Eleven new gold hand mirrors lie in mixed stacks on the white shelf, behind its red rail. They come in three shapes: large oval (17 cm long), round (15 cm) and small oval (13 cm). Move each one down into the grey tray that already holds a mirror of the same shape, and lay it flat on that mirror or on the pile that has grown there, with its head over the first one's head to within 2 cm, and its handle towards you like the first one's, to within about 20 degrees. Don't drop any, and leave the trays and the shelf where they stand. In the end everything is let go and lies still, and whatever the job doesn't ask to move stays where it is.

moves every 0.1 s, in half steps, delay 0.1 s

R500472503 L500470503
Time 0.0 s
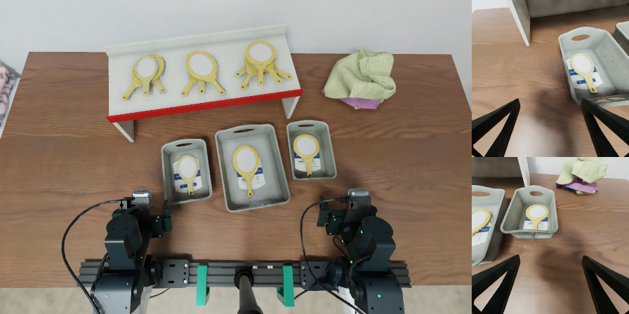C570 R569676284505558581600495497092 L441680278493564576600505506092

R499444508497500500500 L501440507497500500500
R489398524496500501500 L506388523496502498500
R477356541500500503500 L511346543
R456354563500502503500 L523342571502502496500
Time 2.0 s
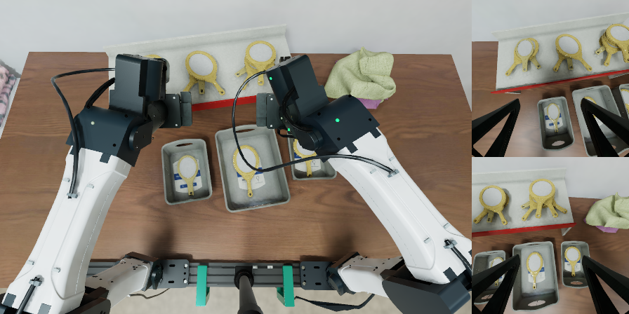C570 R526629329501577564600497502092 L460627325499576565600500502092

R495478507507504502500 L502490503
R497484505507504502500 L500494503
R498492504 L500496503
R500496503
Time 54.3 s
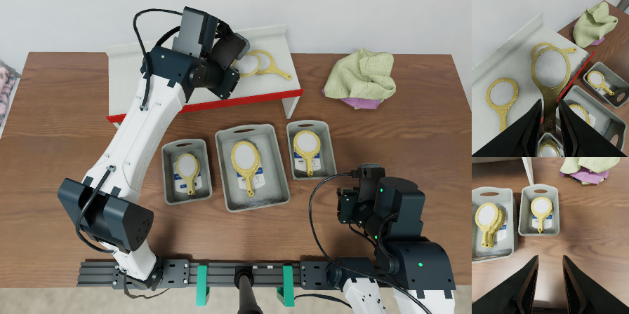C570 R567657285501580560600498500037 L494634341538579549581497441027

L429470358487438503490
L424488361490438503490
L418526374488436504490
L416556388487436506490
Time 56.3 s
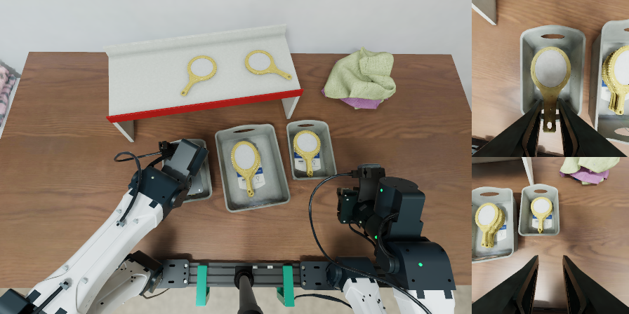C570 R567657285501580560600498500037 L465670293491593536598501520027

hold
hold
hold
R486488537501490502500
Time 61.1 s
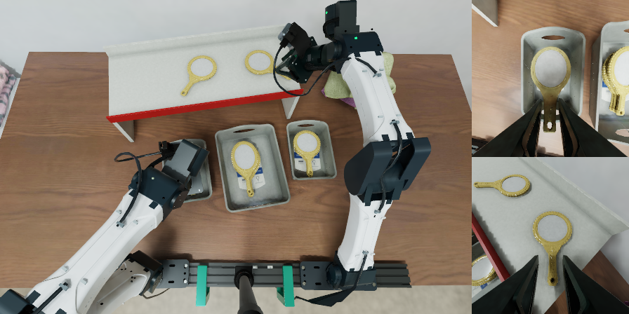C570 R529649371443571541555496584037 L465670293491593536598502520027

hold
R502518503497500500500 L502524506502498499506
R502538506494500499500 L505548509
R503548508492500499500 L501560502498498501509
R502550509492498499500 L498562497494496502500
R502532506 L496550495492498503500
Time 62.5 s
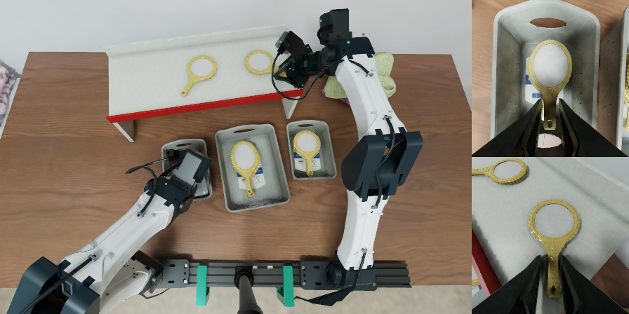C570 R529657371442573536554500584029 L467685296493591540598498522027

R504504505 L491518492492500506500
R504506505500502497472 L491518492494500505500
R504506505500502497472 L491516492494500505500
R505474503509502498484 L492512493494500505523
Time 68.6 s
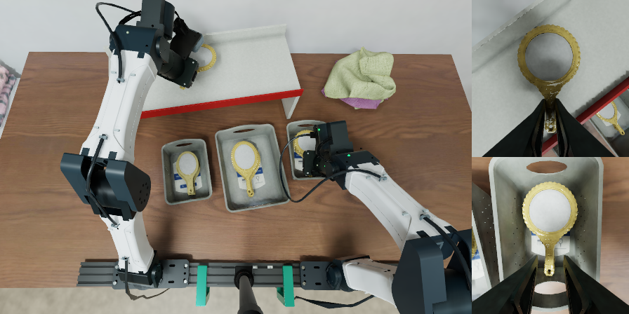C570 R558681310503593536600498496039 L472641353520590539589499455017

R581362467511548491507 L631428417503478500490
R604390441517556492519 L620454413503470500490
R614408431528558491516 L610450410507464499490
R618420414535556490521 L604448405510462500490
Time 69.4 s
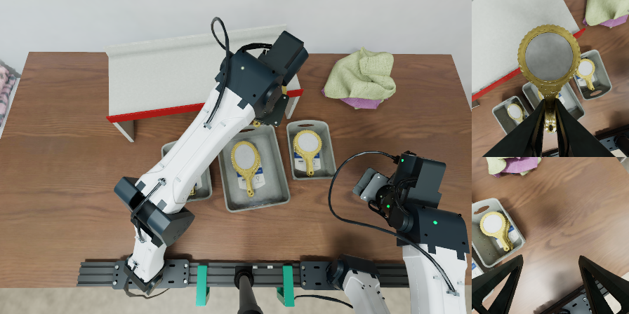C570 R594655282536584540578497438088 L519633321513592537595499468017

R562470430512520493500 L616518444514462492490
R541478452508506497500 L606558460511460494490
R527482466506498498500 L596578473509460495490
R509484488506490498500 L583596493509462495490
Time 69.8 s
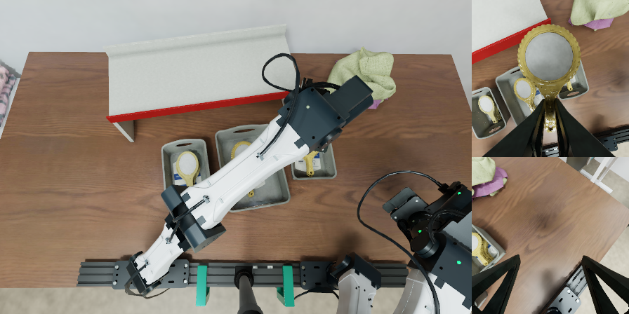C570 R605651270545581537566497425091 L540643310510591539598498481017

R497484502506486498500 L575608502508464497490
R492484509506488498500 L562612504507468499490
R495484507505492496500 L552616502505472503490
R497484505506494495500 L537596504507478502490
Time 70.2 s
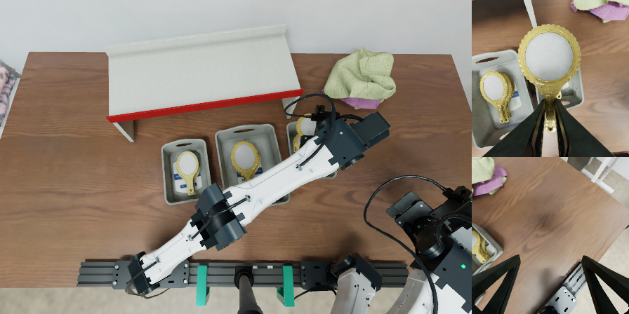C570 R605651269543582538568498427091 L551663310504592539600498493017

R498484504506494495500 L528572506508482501490
R498484504505496496500 L511544507510488500490
R500488503 L502538506511492501490
R501490502 L494524499509494505490
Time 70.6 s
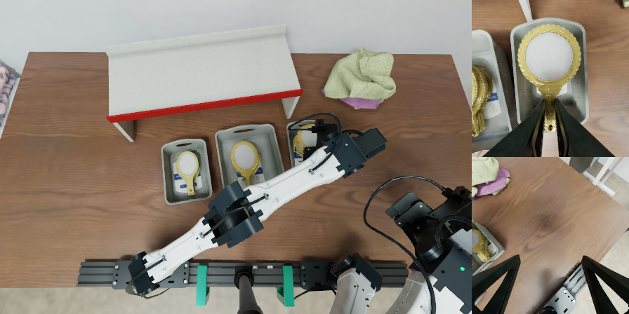C570 R604651270543581540570498429091 L557678310502592539600498500017

R501490502 L492492499510496503490
R501490502 L500474503512496499490
R501492502 L500472503510498500490
R501494502 L500468503512498499490
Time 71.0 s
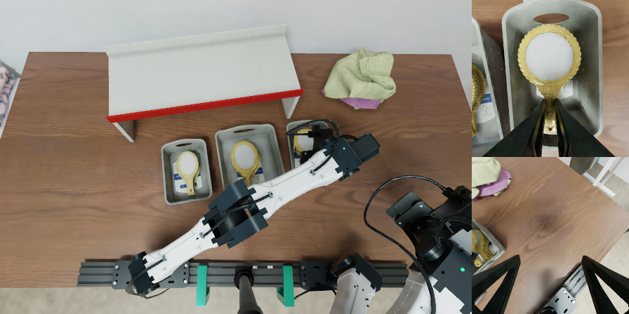C570 R604650270544580541570498429091 L556683310499593538600500501017

L501468504512498499490
L501470502510498500490
L501470502508498497490
L500472503505500496490
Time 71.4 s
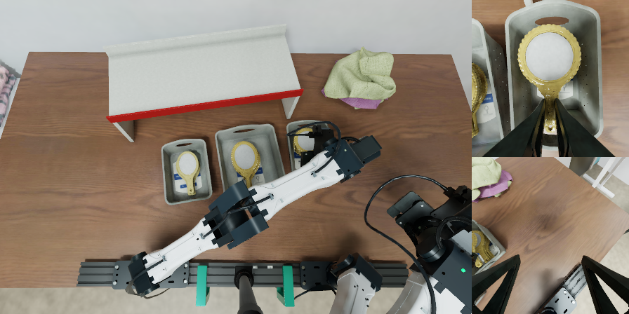C570 R604649270544580541570498429091 L556682310498591541600502502017

L500474503
L500484503
hold
L497508500
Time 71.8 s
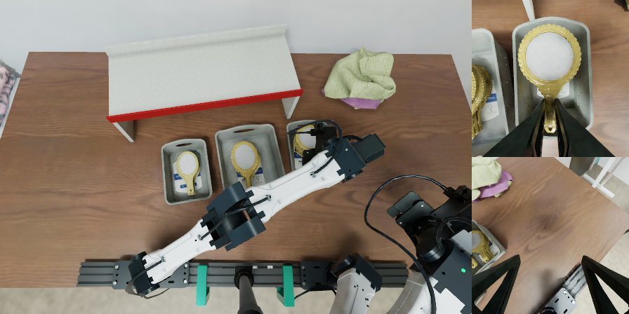C570 R604649270544580541570498429091 L556678310500590543600499502017

L499508498
L497508500
L500508500
L500506500
L500506500
L500506500
L500506500
L500506500
L500506500
L500506500
L500506500
L502506499
L507520502493500498505
L512536509485500494500
L513544507484502492508
L507550505482500494500
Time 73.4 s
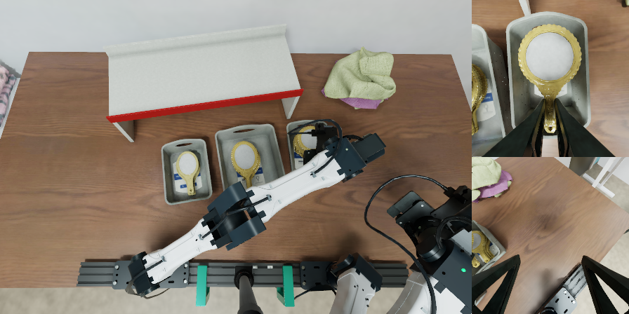C570 R604649270544580541570498429091 L558680310503592538600497501017

L501540504488500497500
L498536501491500502500
L497534500494500502500
L497532500
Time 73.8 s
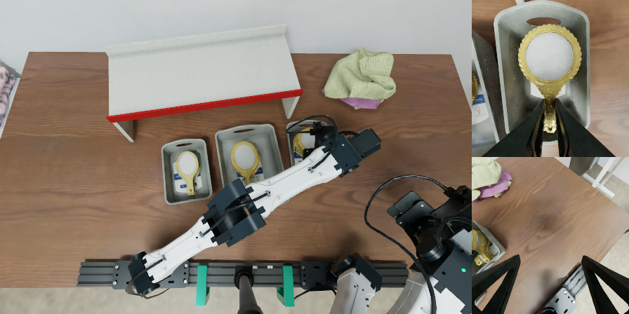C570 R604649270544580541570498429091 L558681310506593535600494501017

L496530501
L494524502
L495522504498500504523
L495520504498500504523
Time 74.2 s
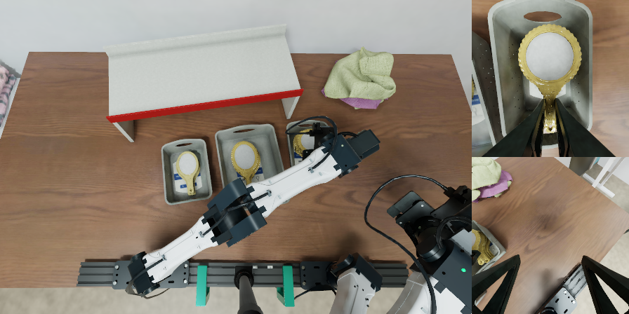C570 R604649270544580541570498429091 L558683310505594534600494501028

L500490503502500499512
L507454505505500491500
L492404503508500491500
L481360502511500491500
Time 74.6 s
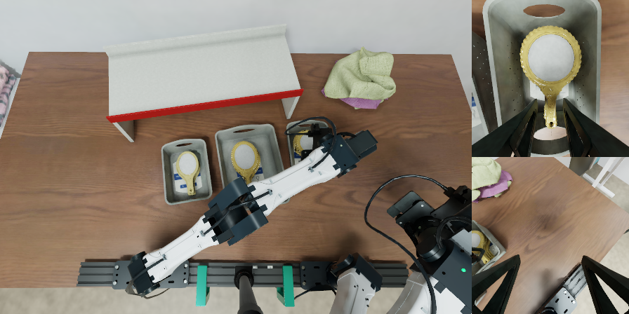C570 R604649270544580541570498429091 L558685310504594534600495501039

L456344496511500494500
L443342499514498492500
L423372492515498493505
L412412488516498498505
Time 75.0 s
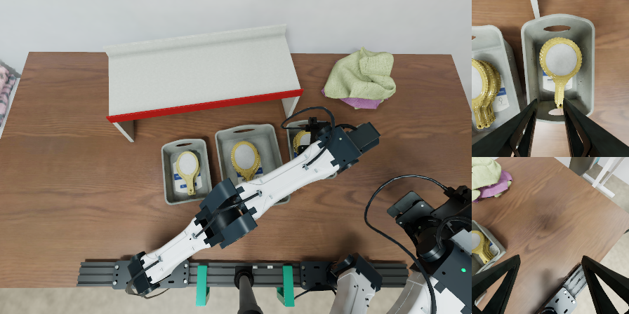C570 R604649270544580541570498429091 L550672309502594533600497501040

L398444481514500499507
L387452477516500500505
L368448472517500499510
L357442470522500498508
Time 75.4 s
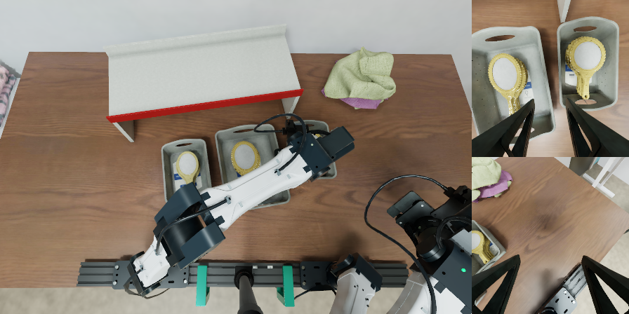C570 R604649270544580541570498429091 L533669304501593536600499501050

L348442469522500498511
L346448469523500500508
L346454469521500501511
L344460467520500502508
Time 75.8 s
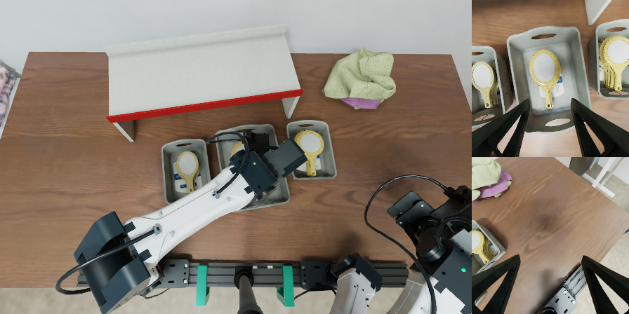C570 R604649270544580541570498429091 L504664297500590544600499502066

L347462468521502501511
L347466468522502503508
L349468466521504504511
L349472466519504505508
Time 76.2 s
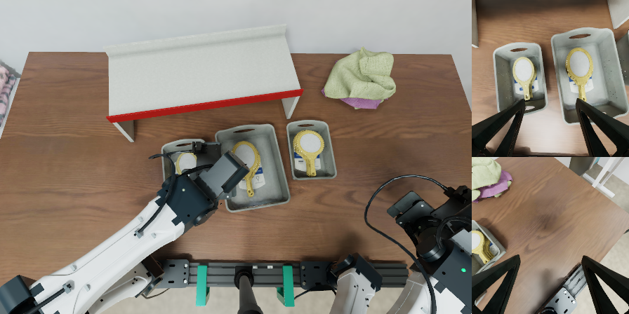C570 R604649270544580541570498429091 L478661291499586551600498505081

L356476463517506505509
L364484457512510506506
L395490461508516507505
L422494465505520506500
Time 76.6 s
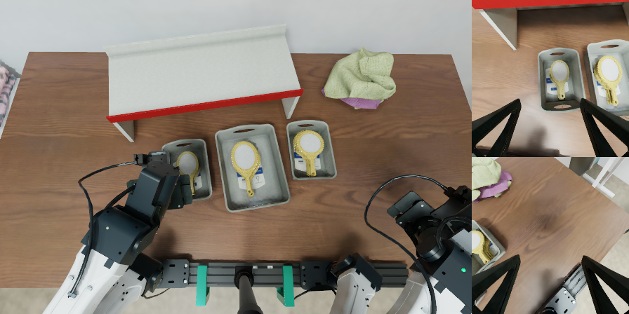C570 R604649270544580541570498429091 L451657286494581559599499512090

L453496473502522503500
L469498476501522502500
L493498485503522500500
L509496488502520499500
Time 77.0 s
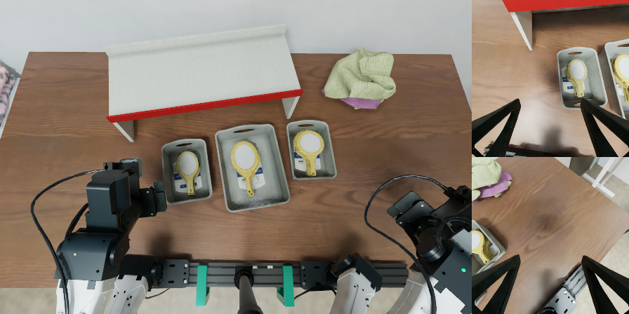C570 R604649270544580541570498429091 L441657283494580559600501509090

L517496492502516499500
L512496493503510498500
L508494494503506498500
L508494494503504498500
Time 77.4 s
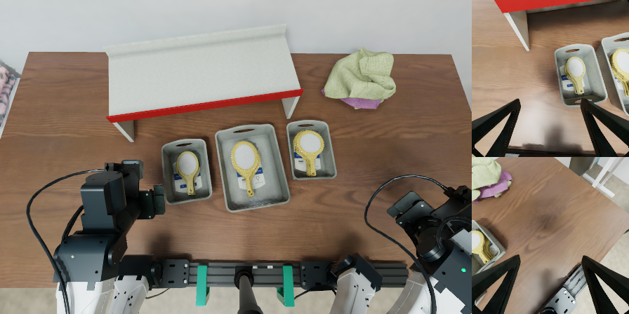C570 R604649270544580541570498429091 L442657283497580560600501503090

L505496493
L503498498
hold
hold
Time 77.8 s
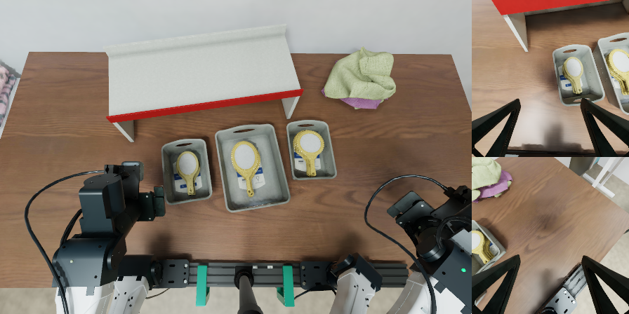C570 R604649270544580541570498429091 L443657282498580560600500503090

hold
hold
hold
hold
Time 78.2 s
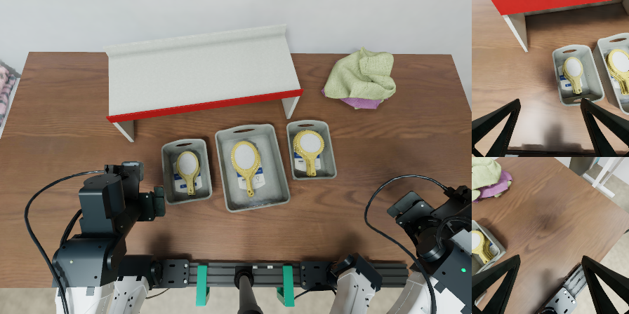C570 R604649270544580541570498429091 L443657282498580560600500503090

hold
hold
hold
hold
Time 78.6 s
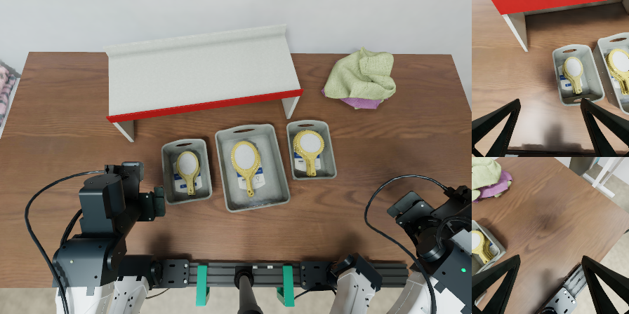C570 R604649270544580541570498429091 L443657282498580560600500503090

hold
hold
hold
hold
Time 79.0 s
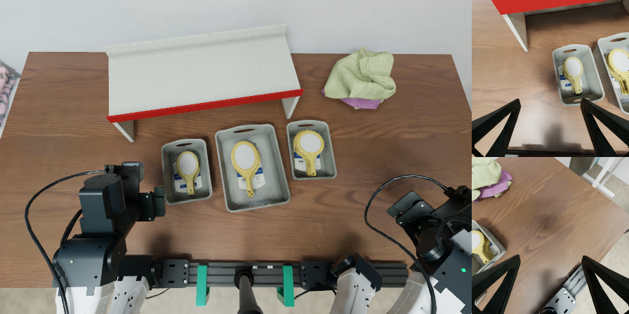C570 R604649270544580541570498429091 L443657282498580560600500503090

done
